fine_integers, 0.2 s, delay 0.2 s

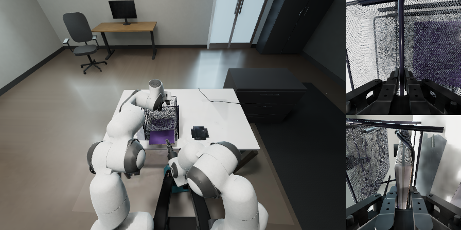R 532 87 72, 95 33 0, 1 -4 -100, 15. L 746 137 241, 36 1 -93, -93 -1 -36, 8. Camera -43 19 1003, 68 2 -73, 0 -100 -3
53174,8733,7170,-13779,9361,-9926,1498,74643,13707,24068,-20256,20069,-3606,837

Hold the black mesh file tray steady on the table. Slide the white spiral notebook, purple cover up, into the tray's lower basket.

54834,9199,6786,-13987,9312,-9757,7,74059,13532,23654,-20246,20371,-3556,0
